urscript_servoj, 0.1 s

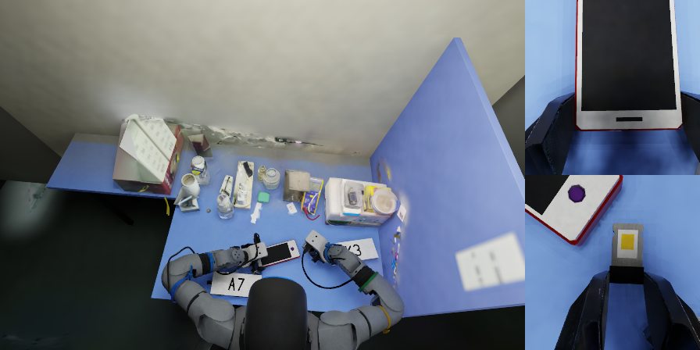R joints -38 -61 43 -17 49 54 18, 261 -142 41, 28 36 -89, 81 -58 2, 23. L joints -54 64 -82 -19 -55 27 -6, 226 48 15, 21 -59 -78, -94 -34 1, 69. Camera 6 42 1026, 50 2 -87, 8 -100 2
servoj([-0.6570, -1.0608, 0.7453, -0.2973, 0.8504, 0.9503, 0.3203]) # right
rq_move(183) # right
servoj([-0.9477, 1.1242, -1.4293, -0.3244, -0.9646, 0.4681, -0.1031]) # left
rq_move(40) # left

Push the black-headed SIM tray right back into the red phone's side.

servoj([-0.5042, -0.9849, 0.5535, -0.4437, 0.9998, 1.1144, 0.0716]) # right
rq_move(215) # right
rq_move(75) # left
